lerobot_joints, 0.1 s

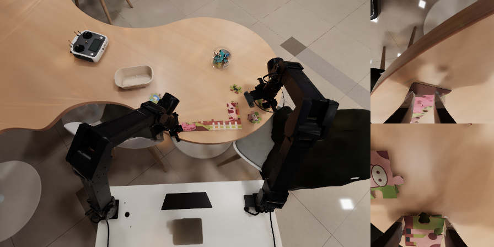R joints -9 125 101 -63 0 -108, 429 -371 27, 0 0 -100, 98 17 0, 45. L joints -38 112 74 -33 11 -146, 327 22 15, 11 -33 -94, 95 32 0, 23. Camera 11 -4 805, 39 -1 -92, -4 -100 -1
{"right_j1.pos": -9.1, "right_j2.pos": 125.3, "right_j3.pos": 100.5, "right_j4.pos": -62.6, "right_j5.pos": 0.0, "right_j6.pos": -108.5, "right_grip.pos": 51, "left_j1.pos": -37.6, "left_j2.pos": 111.8, "left_j3.pos": 73.6, "left_j4.pos": -32.6, "left_j5.pos": 10.6, "left_j6.pos": -146.4, "left_grip.pos": 26}

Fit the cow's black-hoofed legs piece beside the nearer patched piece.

{"right_j1.pos": -0.5, "right_j2.pos": 122.7, "right_j3.pos": 99.8, "right_j4.pos": -64.5, "right_j5.pos": 0.2, "right_j6.pos": -98.1, "right_grip.pos": 44, "left_j1.pos": -37.6, "left_j2.pos": 111.8, "left_j3.pos": 73.6, "left_j4.pos": -32.6, "left_j5.pos": 10.5, "left_j6.pos": -146.4, "left_grip.pos": 25}
